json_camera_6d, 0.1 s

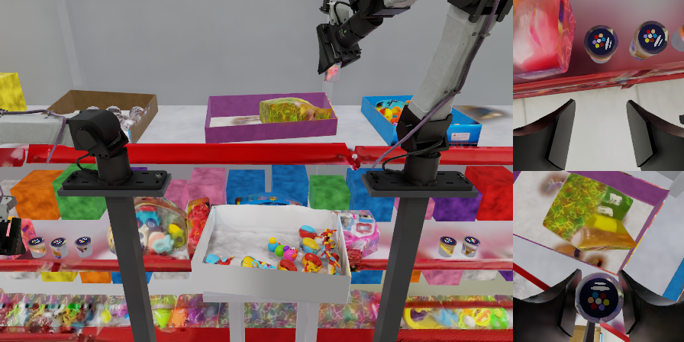R 191 -278 1020, -42 20 89, 86 -23 46, 45. L -699 222 1091, 11 20 97, 99 6 -12, 60. Camera 763, 0 -90 -44
{"right": {"position": [0.191, -0.278, 1.020], "rotation": [-0.293, -0.953, 0.076, 0.859, -0.227, 0.459], "gripper": 0.045}, "left": {"position": [-0.699, 0.222, 1.091], "rotation": [0.087, -0.977, 0.194, 0.990, 0.063, -0.124], "gripper": 0.060}}

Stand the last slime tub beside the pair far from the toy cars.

{"right": {"position": [0.229, -0.266, 0.987], "rotation": [-0.299, -0.951, 0.075, 0.848, -0.229, 0.478], "gripper": 0.034}, "left": {"position": [-0.698, 0.225, 1.092], "rotation": [0.084, -0.977, 0.195, 0.990, 0.061, -0.124], "gripper": 0.060}}
